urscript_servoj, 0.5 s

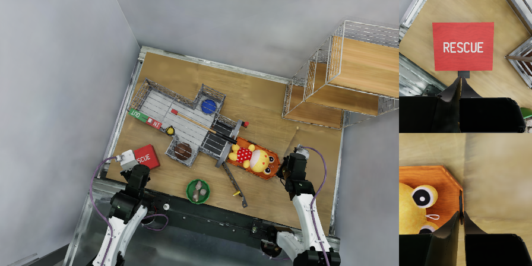R joints 9 81 50 -32 9 18, 298 -275 65, 46 -9 -88, -21 -98 0, 5. L joints -8 34 46 -68 -28 -35, 142 348 155, 54 40 -74, 59 -81 0, 0. Camera 172 93 1117, 19 4 -98, 23 -97 0
servoj([0.1598, 1.4115, 0.8662, -0.5535, 0.1647, 0.3207]) # right
rq_move(239) # right
servoj([-0.1436, 0.5997, 0.8025, -1.1917, -0.4873, -0.6134]) # left
rq_move(255) # left

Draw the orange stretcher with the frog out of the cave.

servoj([0.0002, 1.6048, 1.0693, -0.5121, 0.0289, 0.0557]) # right
rq_move(255) # right
